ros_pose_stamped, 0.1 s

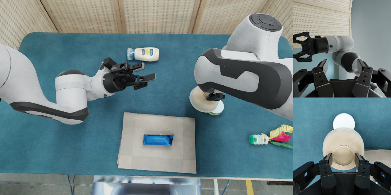R 476 -226 155, 0 6 -100, -100 0 0, 46. L 478 7 264, 0 -85 53, 0 53 85, 60. Camera 153 -6 775, 42 1 -91, 4 -100 0
right_pose: {position: {x: 0.4757, y: -0.2264, z: 0.1545}, orientation: {x: -0.708, y: 0.705, z: 0.021, w: 0.020}}
right_gripper: {position: 0.0462}
left_pose: {position: {x: 0.4777, y: 0.0073, z: 0.2635}, orientation: {x: 0.487, y: 0.003, z: -0.001, w: 0.873}}
left_gripper: {position: 0.0599}

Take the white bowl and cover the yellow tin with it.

right_pose: {position: {x: 0.4744, y: -0.2309, z: 0.1477}, orientation: {x: -0.709, y: 0.706, z: 0.009, w: 0.009}}
right_gripper: {position: 0.0064}
left_pose: {position: {x: 0.4776, y: 0.0073, z: 0.2632}, orientation: {x: 0.487, y: 0.003, z: -0.001, w: 0.873}}
